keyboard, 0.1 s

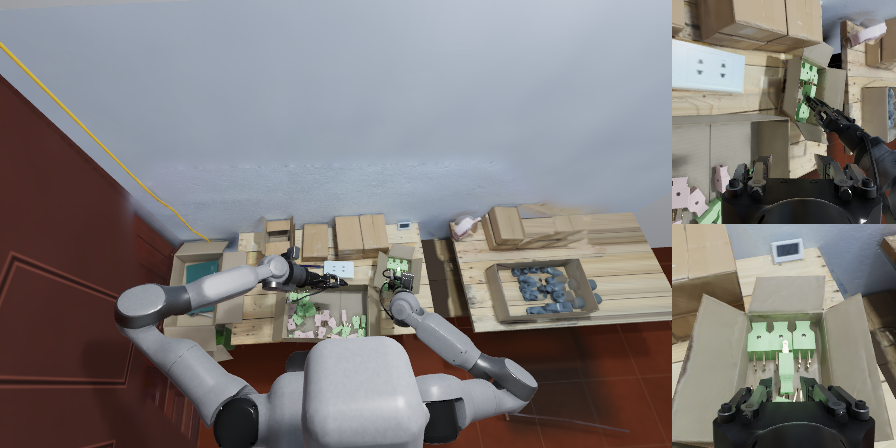R 239 1317 398, 10 82 57, 99 0 -17, 29. L 6 1164 327, 71 70 4, 70 -71 -1, 48. Camera 1369, -1 90 44, 100 1 0

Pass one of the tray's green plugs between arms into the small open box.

R> r4 s2
